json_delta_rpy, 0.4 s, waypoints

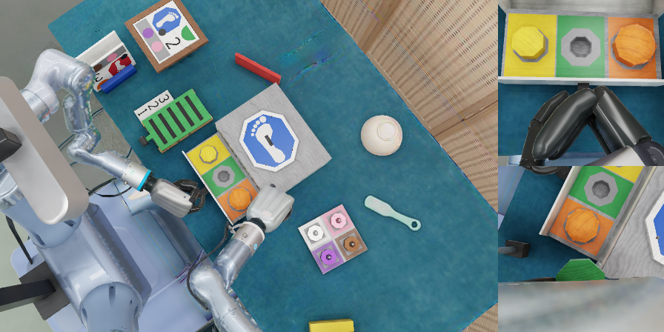R 381 -116 148, -13 21 -97, 89 45 -3, 49, tips -24 85 126, -41 123 148, -39 76 93, -50 75 74, -64 75 60. L 270 28 64, 51 -3 -86, 0 -100 4, 28, tips 11 94 121, 34 114 148, 30 71 85, 43 79 70, 57 75 56. Camera 304 -154 1217, 10 14 -99, 82 -58 0

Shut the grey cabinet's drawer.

{"right": {"position": {"x": 0.2, "y": 1.2, "z": 2.1}, "rotation": {"roll": 0.2, "pitch": -0.3, "yaw": 0.1}, "grip": 0.28, "thumb": {"thumb_x": 0.0, "thumb_y": 0.0, "thumb_z": 0.1}, "index": {"index_x": 0.0, "index_y": -0.2, "index_z": 0.0}, "middle": {"middle_x": 0.0, "middle_y": 0.0, "middle_z": -0.1}}, "left": {"position": {"x": 40.5, "y": -0.7, "z": -2.4}, "rotation": {"roll": 0.2, "pitch": -0.2, "yaw": -0.3}, "grip": 0.28}}
